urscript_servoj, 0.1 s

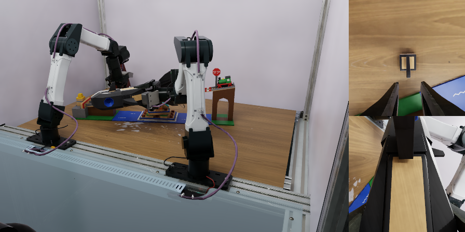R joints 35 103 41 50 -68 -99, 227 39 155, -22 97 -8, 2 9 100, 63. L joints -5 114 92 -53 -1 -2, 436 269 80, 25 -2 -97, -5 -100 0, 27. Camera -722 -550 503, 85 38 -37, 41 -91 0
servoj([0.6023, 1.7904, 0.7136, 0.8752, -1.1889, -1.7269]) # right
rq_move(76) # right
servoj([-0.0847, 1.9817, 1.6038, -0.9312, -0.0133, -0.0350]) # left
rq_move(178) # left

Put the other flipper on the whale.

rq_move(110) # right
servoj([-0.0809, 2.0131, 1.5808, -0.8768, -0.0111, -0.0286]) # left
rq_move(177) # left
